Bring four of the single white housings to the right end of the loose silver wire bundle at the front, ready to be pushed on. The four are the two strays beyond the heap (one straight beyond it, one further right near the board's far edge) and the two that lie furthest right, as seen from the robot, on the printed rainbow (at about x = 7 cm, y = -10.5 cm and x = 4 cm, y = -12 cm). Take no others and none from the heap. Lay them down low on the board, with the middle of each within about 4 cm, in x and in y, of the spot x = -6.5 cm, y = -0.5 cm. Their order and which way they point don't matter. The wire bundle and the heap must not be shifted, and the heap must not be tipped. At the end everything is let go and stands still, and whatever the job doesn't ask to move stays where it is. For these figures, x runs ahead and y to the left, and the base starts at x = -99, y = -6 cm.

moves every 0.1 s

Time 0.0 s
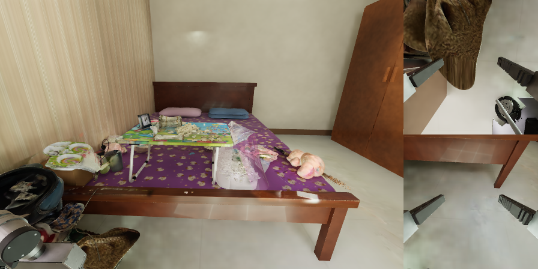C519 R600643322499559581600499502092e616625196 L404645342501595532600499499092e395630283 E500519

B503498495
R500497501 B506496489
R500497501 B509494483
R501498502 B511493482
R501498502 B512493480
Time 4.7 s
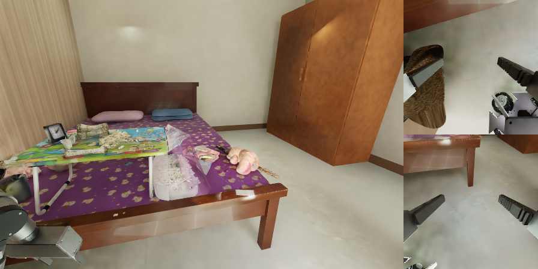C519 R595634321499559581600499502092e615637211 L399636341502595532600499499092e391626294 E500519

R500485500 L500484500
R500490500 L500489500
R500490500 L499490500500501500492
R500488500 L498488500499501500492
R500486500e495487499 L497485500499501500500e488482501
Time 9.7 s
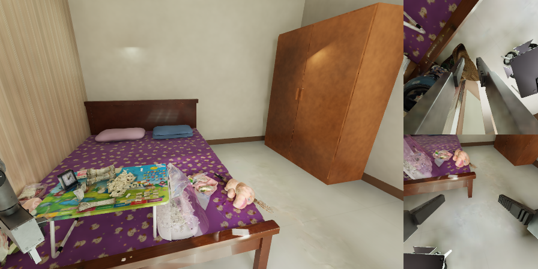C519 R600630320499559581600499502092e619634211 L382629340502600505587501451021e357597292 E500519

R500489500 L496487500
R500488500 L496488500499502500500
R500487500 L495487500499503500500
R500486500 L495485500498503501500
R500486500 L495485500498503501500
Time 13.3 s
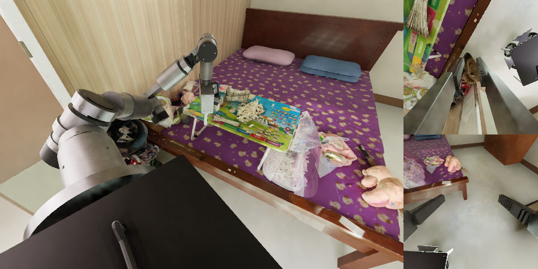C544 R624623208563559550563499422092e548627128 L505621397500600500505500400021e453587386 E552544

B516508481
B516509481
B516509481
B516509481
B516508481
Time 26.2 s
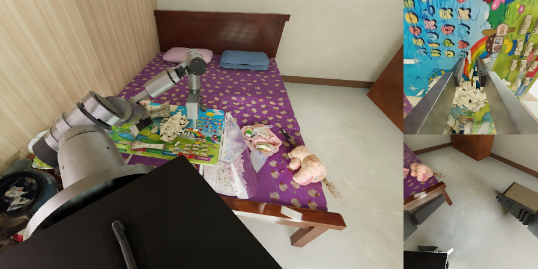C544 R627623207563559550563499422092e552627127 L496636406500600500491500400020e441592382 E552544

hold
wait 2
L499500501500502500500
L499501502
L499507502
L500511501
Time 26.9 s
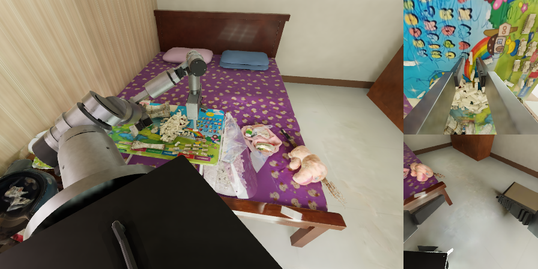C544 R627623207563559550563499422092e552627127 L497638407500600500489500401020e441592382 E552544

L500507500
L499507500
L499509500
L499508500
L500507500
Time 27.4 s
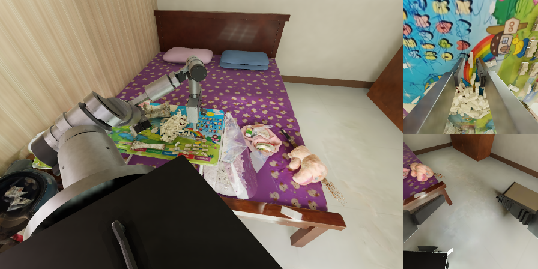C544 R627623207563559550563499422092e552627127 L496641407500600500489500401020e440594381 E552544

L500506500
L500504500
L500502500
L500501500500501500480
L499500500500501500480
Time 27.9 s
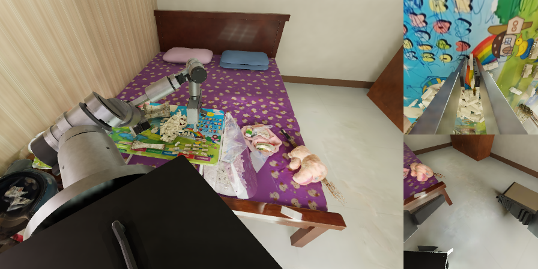C544 R627623207563559550563499422092e552627127 L497643407500600500489500401008e440594381 E552544

L499500500500501500490
L500500500500500500495
L500499500500500500495
L500500500500501500495
L500495500
L500489500
L500487500
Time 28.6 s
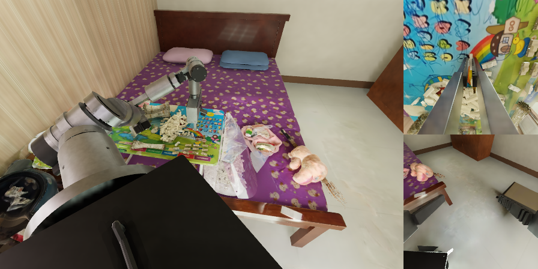C544 R627623207563559550563499422092e552627127 L496642407500600500488500401006e440594381 E552544

L500487500
L500488500
L501488501
L501492501
L500497500
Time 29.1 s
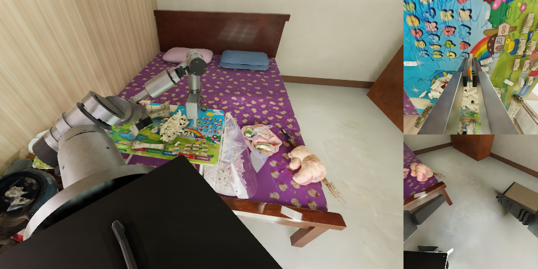C544 R627623207563559550563499422092e552627127 L497636407500600500488500401006e441592382 E552544

hold
hold
L498500495e499502499
L494500482498500499495e494508495
L487500466495500498495e487514489
L478500454495501498495e480519485
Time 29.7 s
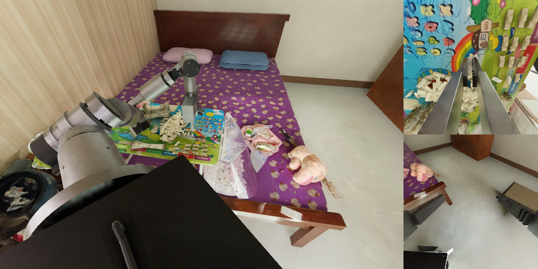C544 R627623207563559550563499422092e552627127 L492636397502600496488497401006e437596379 E552544

L468501448496502499495e475521480
L461501448497502501495e473521478
L457501452499501503495e473517478
L458500460500501503495e475513479
L465500470501501503495e479509483
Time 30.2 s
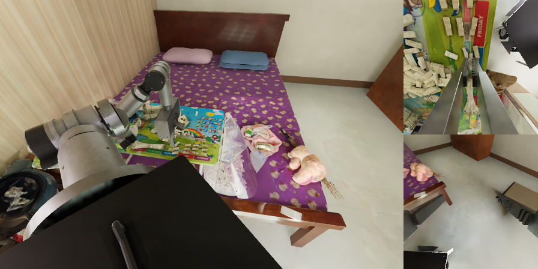C544 R627623207563559550563499422092e552627127 L472636374500600494486494401006e424605370 E552544

L478501481501501503495e487505489
L491501493e495502496
L498500499
hold
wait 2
L500505499
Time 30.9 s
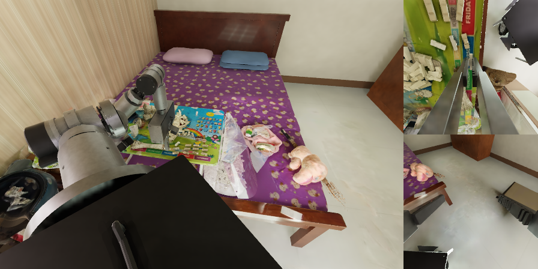C544 R627623207563559550563499422092e552627127 L468636370498600495486494401006e421606367 E552544

L499510499500500499495
L499513499e486500492
L499512499e486498494
L499508500
L500506500
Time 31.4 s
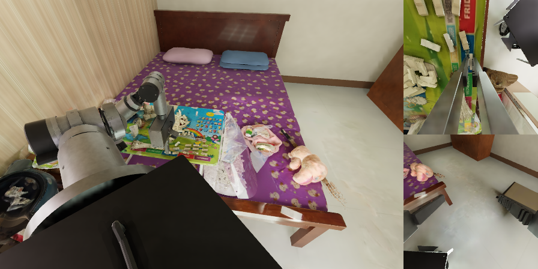C544 R627623207563559550563499422092e552627127 L468642370499600495485495401006e417607364 E552544

L500506500
L500504500
hold
L500500500500500500514
L500500500500500500506
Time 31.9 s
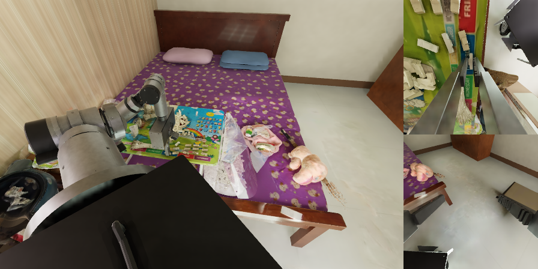C544 R627623207563559550563499422092e552627127 L468643370499600495485495401012e416607364 E552544

L500494500
L500488500
L500485500501500500508
L500485500501500500508
L500486501e498485511
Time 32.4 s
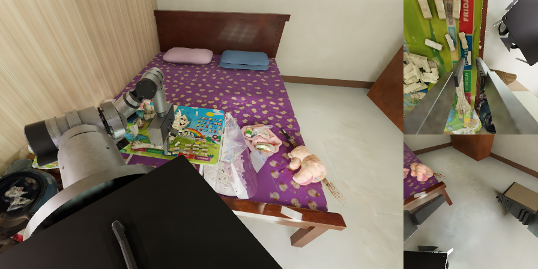C544 R627623207563559550563499422092e552627127 L468637370498600495486495401020e418605367 E552544

L500486501e496483512
L500491500
L500497500
hold
hold
L502500502499499500500e501500501
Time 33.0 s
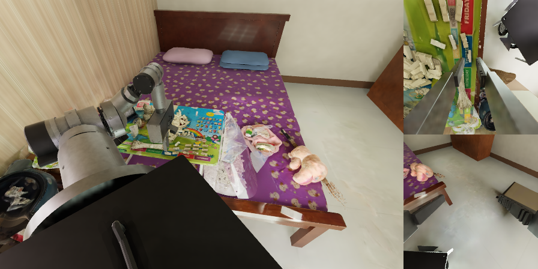C544 R627623207563559550563499422092e552627127 L468635370498600495486495401020e418601370 E552544

L507500506499496499500e504499502
L513500511498491498500e507498505
L520499516497487498500e511497507
L525499521497483498500e514496510
L529500527497480497500e516494511
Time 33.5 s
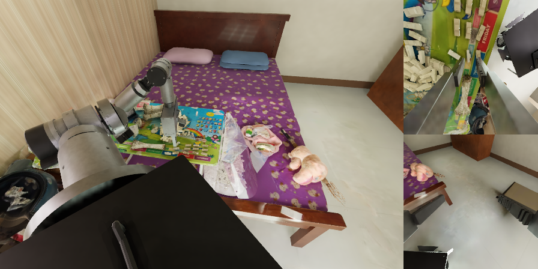C544 R627623207563559550563499422092e552627127 L476635376502600491505491401020e422600372 E552544

L531500532496477498500e518493512
L531501536496475499500e521491514
L531501540497474499500e522489514
L530501543498473500500e522486514
L527501545499472501500e523483515
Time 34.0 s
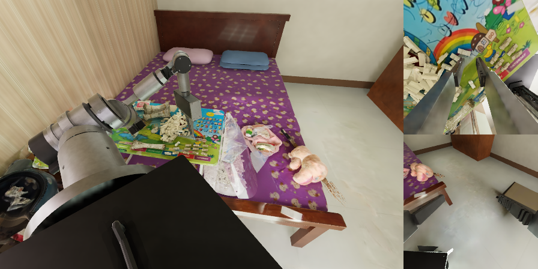C544 R627623207563559550563499422092e552627127 L493636398510599487554484417020e434594380 E552544

L523500547500472502500e523482514
L518500548500472503500e523480514
L513499548501473504500e522478513
L508498547502474504500e519478511
L503497544504476504500e517478510
